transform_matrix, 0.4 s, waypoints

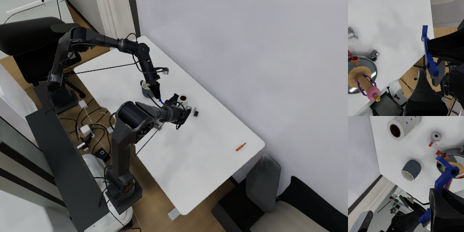R 362 -102 230, 29 67 -69, -81 -21 -54, 7. L 349 -50 266, -14 -69 -71, -28 -66 70, 36. Camera -2 -611 1095, 34 43 -84, 78 -62 0
right matrix: 0.506 -0.813 0.287 0.362 -0.713 -0.208 0.669 -0.102 -0.484 -0.544 -0.685 0.230; gripper: 0.007
left matrix: 0.949 -0.281 -0.143 0.349 -0.299 -0.660 -0.689 -0.050 0.099 0.697 -0.710 0.266; gripper: 0.036

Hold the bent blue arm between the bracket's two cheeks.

right matrix: 0.506 -0.813 0.287 0.362 -0.714 -0.208 0.669 -0.102 -0.484 -0.544 -0.686 0.230; gripper: 0.000
left matrix: 0.952 -0.281 -0.120 0.352 -0.283 -0.663 -0.693 -0.058 0.115 0.694 -0.711 0.259
